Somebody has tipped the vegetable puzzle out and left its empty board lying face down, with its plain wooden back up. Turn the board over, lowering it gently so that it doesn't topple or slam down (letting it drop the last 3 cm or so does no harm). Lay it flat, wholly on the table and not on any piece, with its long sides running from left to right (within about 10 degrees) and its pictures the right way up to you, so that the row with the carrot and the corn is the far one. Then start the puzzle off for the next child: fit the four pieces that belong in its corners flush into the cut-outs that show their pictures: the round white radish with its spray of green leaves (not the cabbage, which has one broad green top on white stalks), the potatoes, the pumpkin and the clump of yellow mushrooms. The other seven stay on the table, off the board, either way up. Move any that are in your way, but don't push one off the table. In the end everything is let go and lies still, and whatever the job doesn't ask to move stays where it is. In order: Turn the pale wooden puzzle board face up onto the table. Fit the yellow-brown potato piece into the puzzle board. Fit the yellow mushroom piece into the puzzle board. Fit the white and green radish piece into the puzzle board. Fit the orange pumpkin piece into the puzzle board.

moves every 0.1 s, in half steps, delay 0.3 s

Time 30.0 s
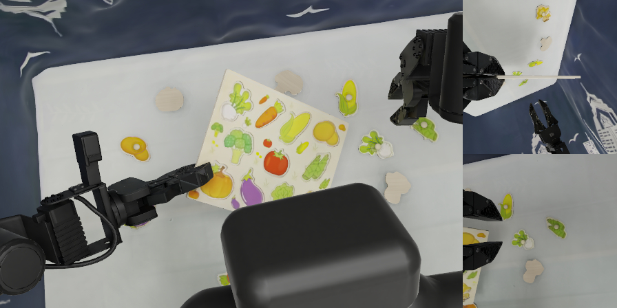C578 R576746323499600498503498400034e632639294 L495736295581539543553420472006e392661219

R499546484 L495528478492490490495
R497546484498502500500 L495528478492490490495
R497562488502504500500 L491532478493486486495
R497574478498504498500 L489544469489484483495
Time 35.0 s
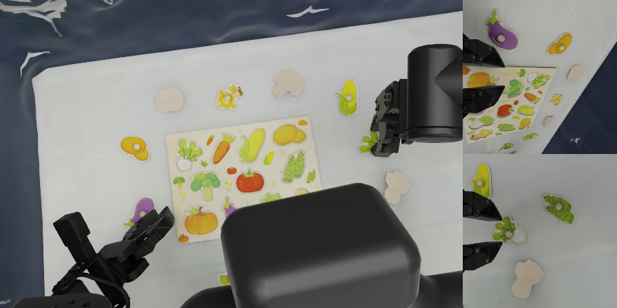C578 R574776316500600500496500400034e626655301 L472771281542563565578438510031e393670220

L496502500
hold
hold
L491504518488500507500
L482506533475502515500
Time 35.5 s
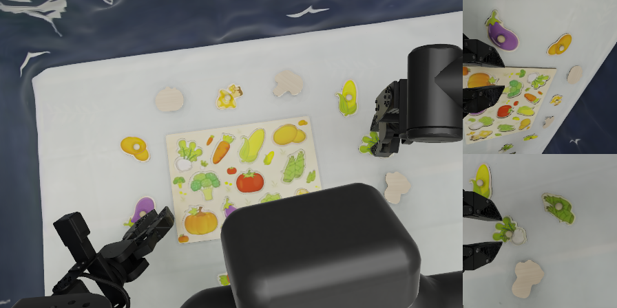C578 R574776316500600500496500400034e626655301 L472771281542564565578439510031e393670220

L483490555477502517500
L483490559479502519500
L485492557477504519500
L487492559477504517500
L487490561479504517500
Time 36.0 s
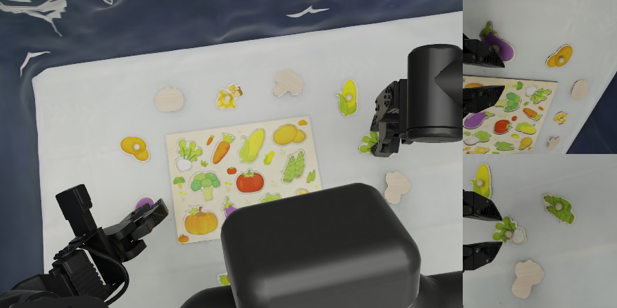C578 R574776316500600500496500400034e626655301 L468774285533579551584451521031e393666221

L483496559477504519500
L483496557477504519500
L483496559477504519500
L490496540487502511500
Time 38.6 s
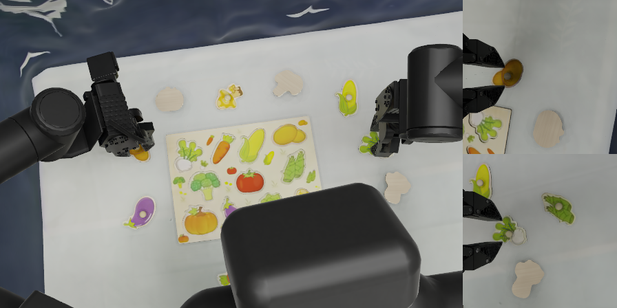C578 R574776316500600500496500400034e626655301 L457779314500600501595500530031e404675262

L500518498
L500520500
L500518498
L500512496
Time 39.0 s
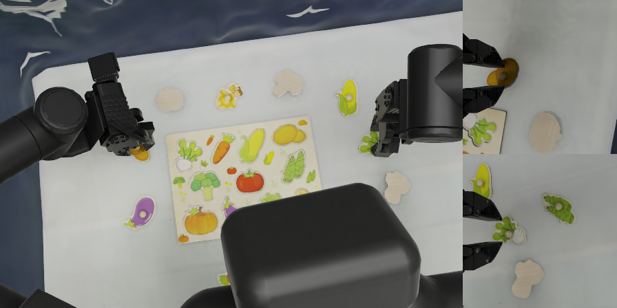C578 R574776316500600500496500400034e626655301 L456782315500600501595500530031e405676263

L502506496
L502504498
L502504498
L500504496498500500469
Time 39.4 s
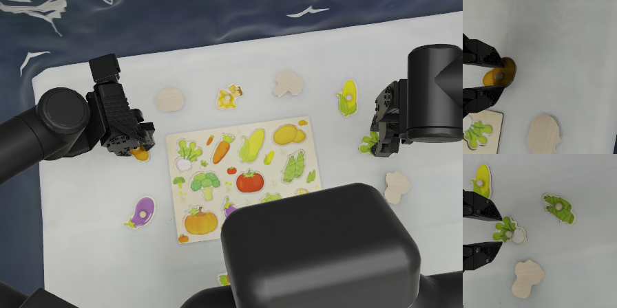C578 R574776316500600500496500400034e626655301 L456784315500600501595500530031e405677264

L500504496498500500469
L500502498500500500479
L500502498500500500489
L500502498500500500489
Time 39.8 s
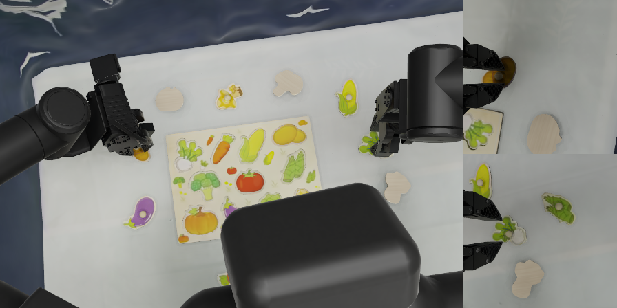C578 R574776316500600500496500400034e626655301 L456784315500600500595500530017e406677264

L500502498500500500489
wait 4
L502476498
L504450498
L530446509502492500490
L555456517502486500490
L566468511502488498490
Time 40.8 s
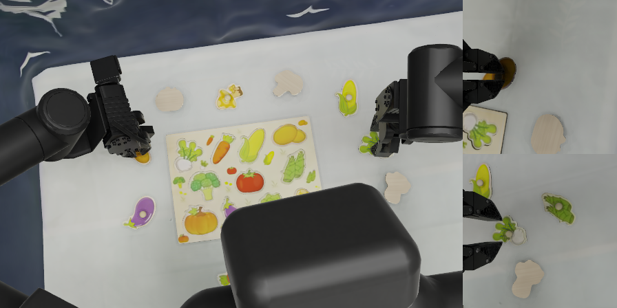C578 R574776316500600500496500400034e626655301 L457782313499600499595501530012e405677264

L568482509502486498490
L572494507500484498490
L580498506500486498490
L550496504500492500490
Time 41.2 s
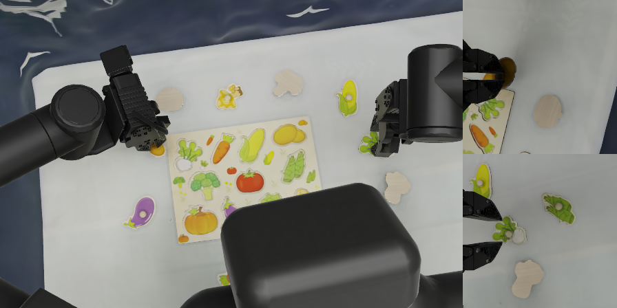C578 R574776316500600500496500400034e626655301 L466775316499600500592501539012e407677266

L550496504500492500490
L560496509500484500490
L580496506500484498490
L550496504500492498490
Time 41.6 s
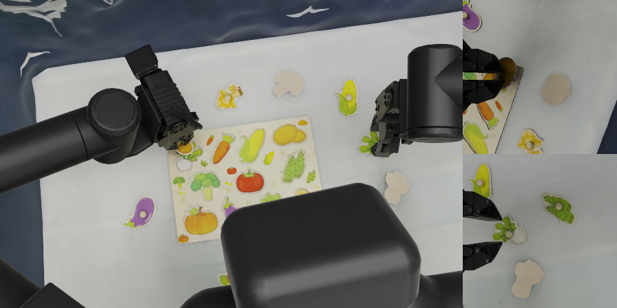C578 R574776316500600500496500400034e626655301 L479775317499600500588501547012e413681272

L550496504500492498490
L560498509502484500490
L580498508500484500490
L548498504500490500490e539498532
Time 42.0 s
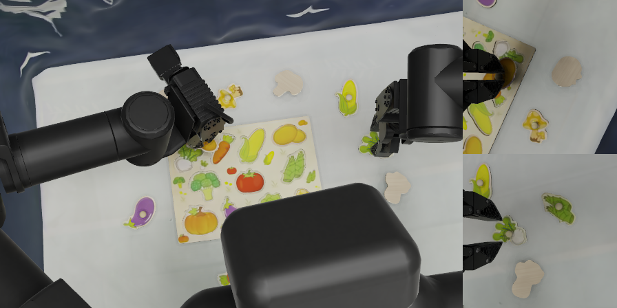C578 R574776316500600500496500400034e626655301 L490775318500600500583500555012e420685277

L546496508500490500490e539492532
L555494513502486502490
L576494510502486500490
L546498504500490500490
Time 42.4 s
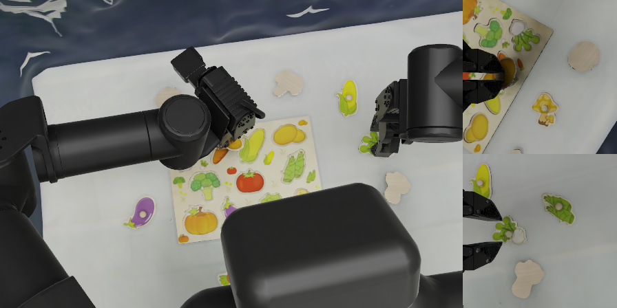C578 R574776316500600500496500400034e626655301 L502775318500600499577500564012e429689282

L546498508500490500490
L560498511500484500490e561498527
L576496508500484498490e573498527
L543494512502492500490
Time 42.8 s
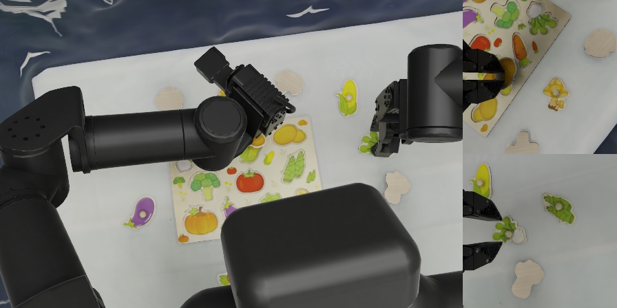C578 R574776316500600500496500400034e626655301 L513775319499600500571501570012e440690287

L536500510502492500490
L538504508502488500490
L544504504500490500490
L534502508500490500490
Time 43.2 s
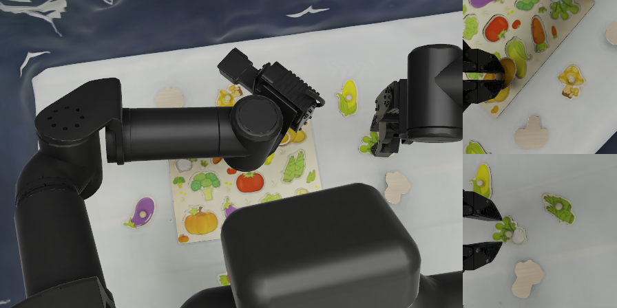C578 R574776316500600500496500400034e626655301 L525775321500600500565500576012e451691291

L522500505500492500490
L512506503
L506512502
L506514502
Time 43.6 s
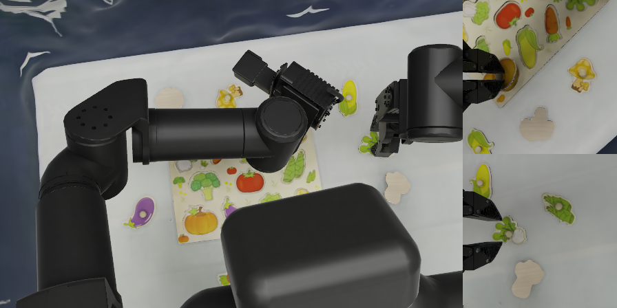C578 R574776316500600500496500400034e626655301 L532776321500600500559500580012e459693291

L506512500
L504512500
L504514502
L502508502
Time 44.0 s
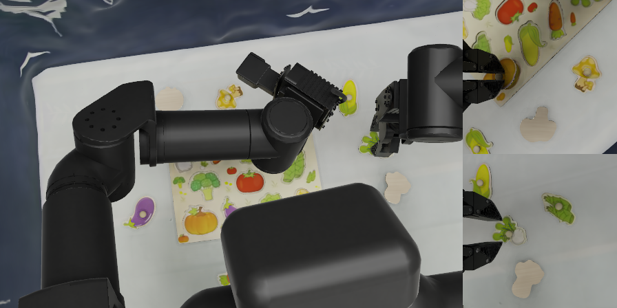C578 R574776316500600500496500400034e626655301 L533778322500600500558500581012e461694290

L502502500
hold
hold
hold
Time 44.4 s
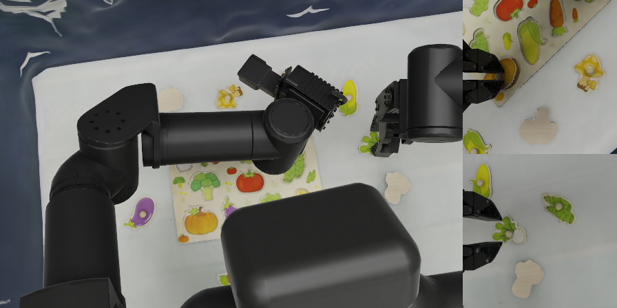C578 R574776316500600500496500400034e626655301 L534780322500600500558500581012e462695290

hold
L498502502
L496504504
L496508502
L496510500
L496510500
L498508500
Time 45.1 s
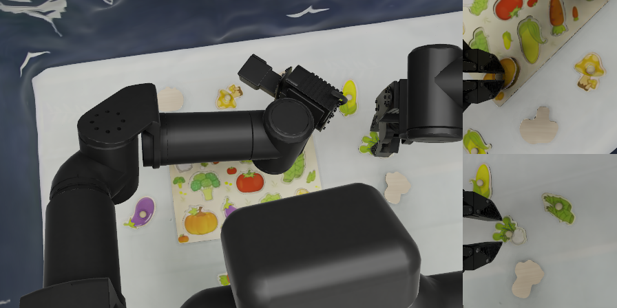C578 R574776316500600500496500400034e626655301 L534781322500600500559500581012e462695290

L498508500
L500508500
L500504500
hold
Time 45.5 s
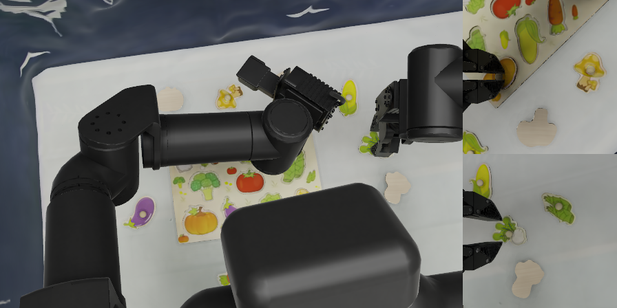C578 R574776316500600500496500400034e626655301 L533783322500600500558500581012e462696290

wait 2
L500500498
L500502496
L500502496
L498500496
hold
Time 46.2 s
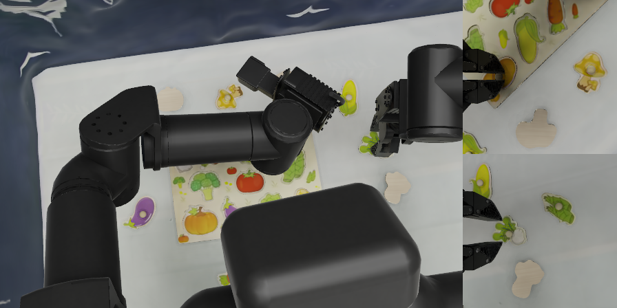C578 R574776316500600500496500400034e626655301 L533783322500600500558500581012e462696289

hold
hold
hold
hold
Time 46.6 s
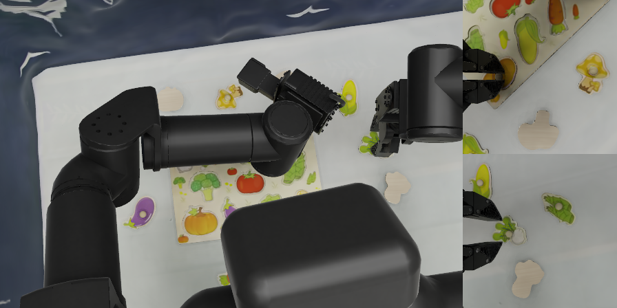C578 R574776316500600500496500400034e626655301 L534783321500600500559500581012e462696289

hold
hold
L502500500
L504500498
L506500498
L506500498
L504500498
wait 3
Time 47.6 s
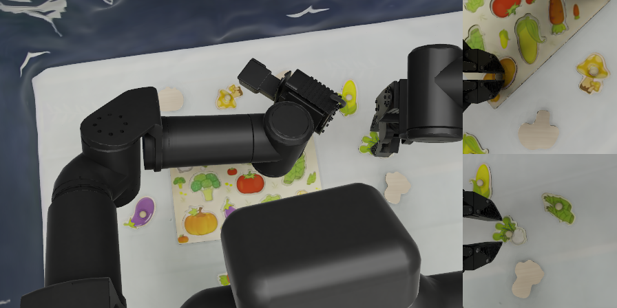C578 R574776316500600500496500400034e626655301 L534784321500600500558500581012e463696289

hold
hold
hold
hold
hold
L500502500
hold
L500504500
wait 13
L500502500500502500515
L502502500500502500515
L498478504500500500512
L494450506500500500505
L483452521502484498500
L473470529502470498500
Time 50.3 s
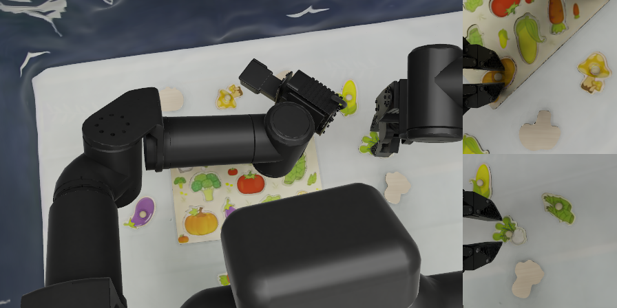C578 R574776316500600500496500400034e626655301 L534784321499600499559501581023e463696289

L465488528500464500500
L463494528500462500500
L460496532500462500500
L458498534500462500500
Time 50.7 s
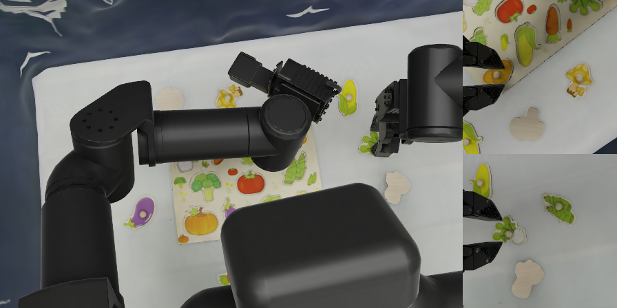C578 R574776316500600500496500400034e626655301 L530777324500600500547500588026e460694290

L458498534500462500500
L458498532498462500500
L460498532500462498500
L460498534500462498500
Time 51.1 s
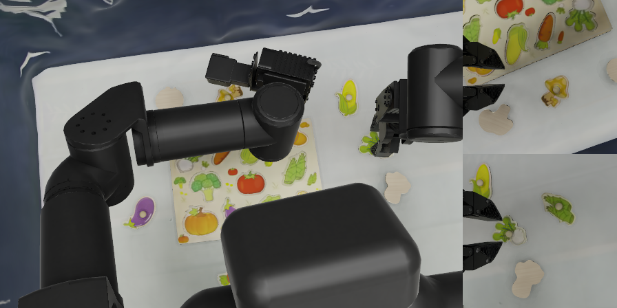C578 R574776316500600500496500400034e626655301 L521776331499600500519500598026e459696289

L475498519500478500500
L479496519500482500500
L479496521500478500500
L477498521500476500500
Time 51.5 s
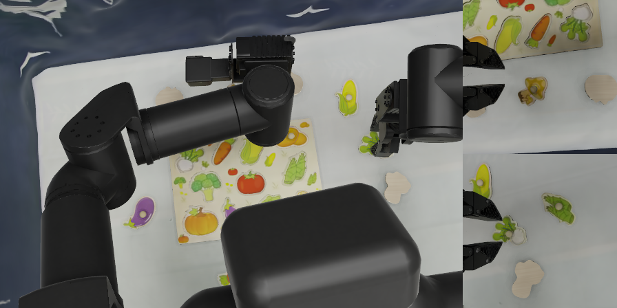C578 R574776316500600500496500400034e626655301 L515776336500600500497500600026e459697289

L487498511500486498500
L490498510500490498500
L487498511500488500500
L485498511500488500500
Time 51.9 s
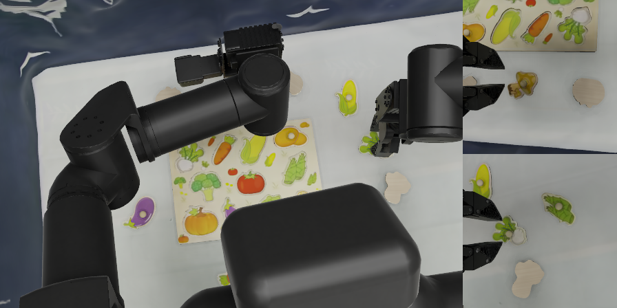C578 R574776316500600500496500400034e626655301 L511776340499600500483500599026e460697289

L490498510500488500500
L490498510500488500500
L492498510500488498500
L494498508500492498500
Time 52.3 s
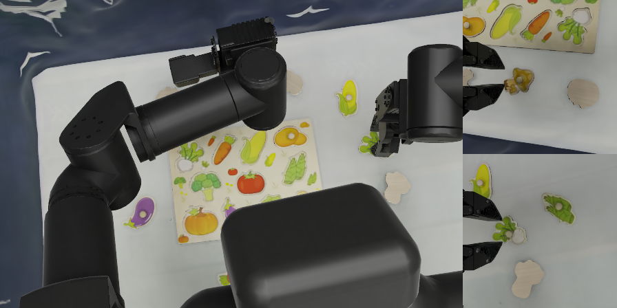C578 R574776316500600500496500400034e626655301 L508776342500600500476500597026e460697288

L498498504
hold
hold
hold
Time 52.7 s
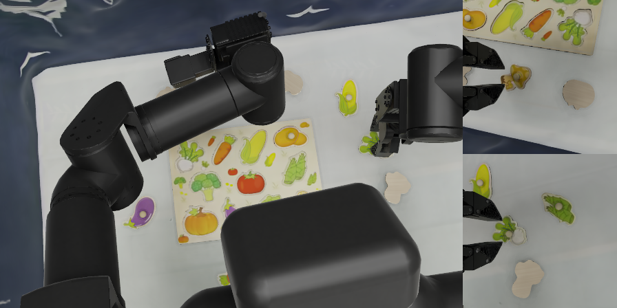C578 R574776316500600500496500400034e626655301 L506776343500600500470500595026e461697288

L492512498
L484522495
L480528493
L486520495
L490518498
L492516500
